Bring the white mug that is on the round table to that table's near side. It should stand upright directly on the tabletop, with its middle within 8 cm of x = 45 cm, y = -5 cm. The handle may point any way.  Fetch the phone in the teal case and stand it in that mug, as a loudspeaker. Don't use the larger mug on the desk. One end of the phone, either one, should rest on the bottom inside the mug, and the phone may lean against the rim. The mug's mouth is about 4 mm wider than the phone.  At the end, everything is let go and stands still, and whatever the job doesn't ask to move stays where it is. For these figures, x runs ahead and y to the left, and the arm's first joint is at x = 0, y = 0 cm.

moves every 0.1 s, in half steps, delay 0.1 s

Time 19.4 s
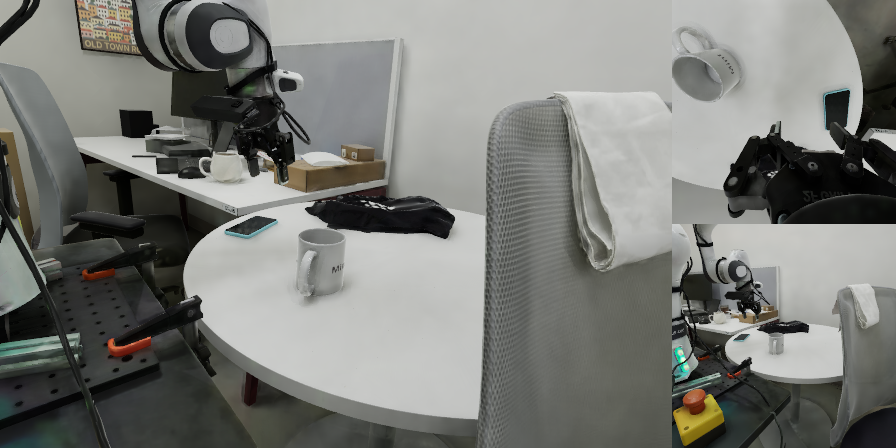C518 R467538443512597522418497557080e421392367

R454556556511482490505
R449562563510484491500
R447572566510484491500
R453580567510486491500
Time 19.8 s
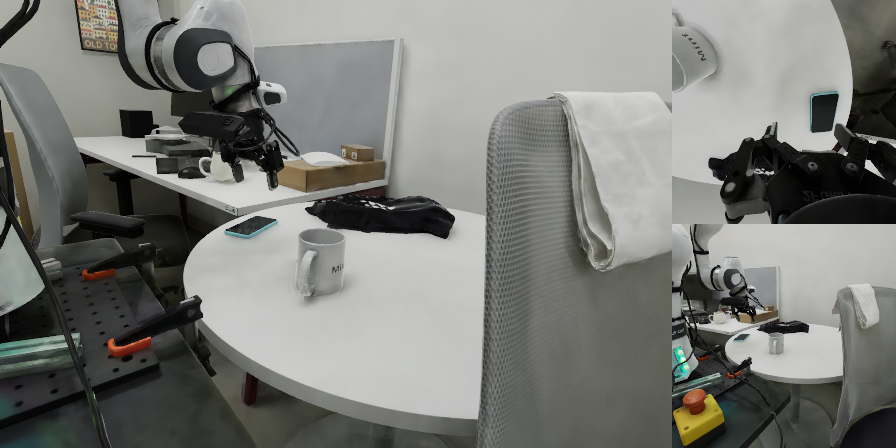C518 R459544450512595527412498548087e422395375

R465582561510488491500
R479570548508494492500
R489564541508496492500
R494556534508496492500
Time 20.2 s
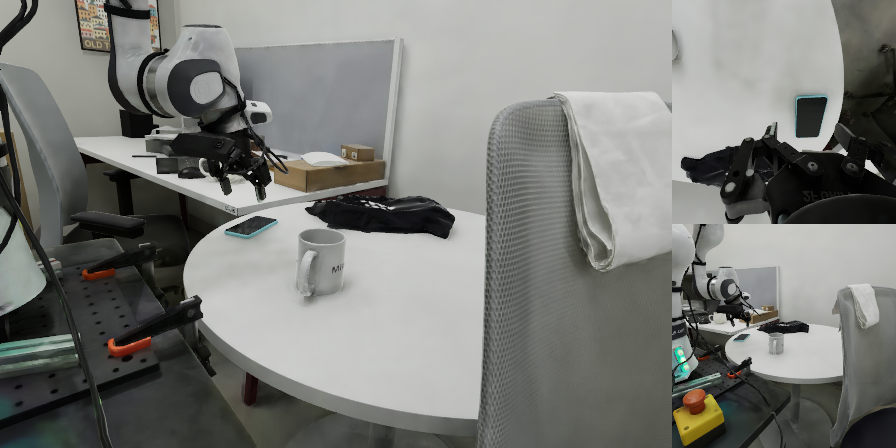C518 R452553457512594531409498541087e424402386

R495550531508496492500
R495546526508496492500
R496542524507496494500
R497536521505496493500
